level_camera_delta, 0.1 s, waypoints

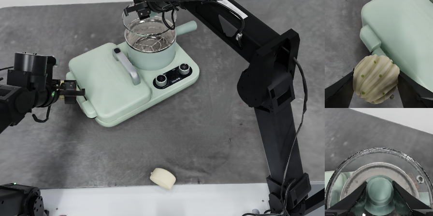R -46 518 663, -32 70 64, 90 0 44, 30. L -277 621 457, 4 76 65, 100 -1 -5, 47. Camera 752, -1 84 54, 100 1 0

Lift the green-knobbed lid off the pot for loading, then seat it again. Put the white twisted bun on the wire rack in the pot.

R500500500501499501478 L527483527500498501485
